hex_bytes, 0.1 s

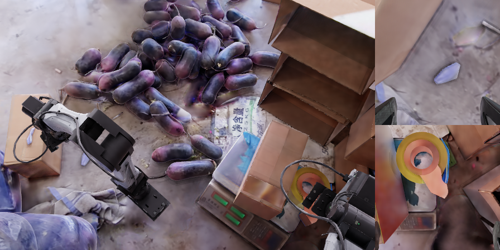R 369 853 163, 24 92 31, 80 0 -60, 97. L -418 1043 432, -17 98 11, 76 6 65, 75. Camera 1213, 0 91 42, 100 0 0

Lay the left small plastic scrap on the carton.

80080080080080080000073E85A89885184E64E1A0
